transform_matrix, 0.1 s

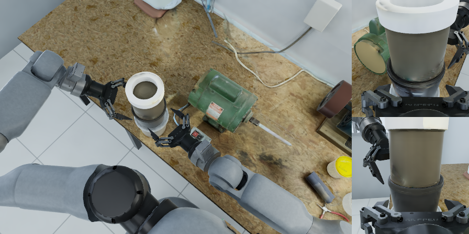R 246 362 185, 11 96 -27, 99 -11 0, 102. L 227 449 193, 42 -72 -55, -87 -50 0, 102. Camera 26 109 1034, 28 23 -93, 64 -77 0
right matrix: 0.027 0.994 0.105 0.246 0.264 -0.109 0.958 0.362 0.964 0.001 -0.265 0.185; gripper: 0.102
left matrix: 0.275 -0.865 0.420 0.227 -0.481 -0.502 -0.719 0.449 0.832 -0.004 -0.554 0.193; gripper: 0.102

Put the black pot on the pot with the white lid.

right matrix: 0.028 0.994 0.108 0.246 0.280 -0.111 0.954 0.348 0.960 0.004 -0.281 0.182
left matrix: 0.293 -0.857 0.424 0.221 -0.483 -0.515 -0.708 0.465 0.825 0.002 -0.565 0.197
